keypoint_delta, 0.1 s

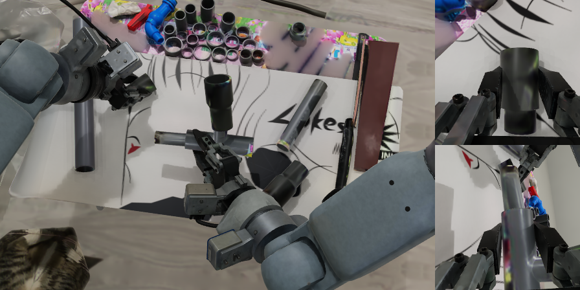R -34 965 345, -47 42 78, 7 -86 50, 33. L -134 1023 470, 44 83 33, 59 0 -81, 31. Camera 1043, 0 94 33, 100 0 0

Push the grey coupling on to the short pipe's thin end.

R500500500502472516498528483 L500486500481500525517500475
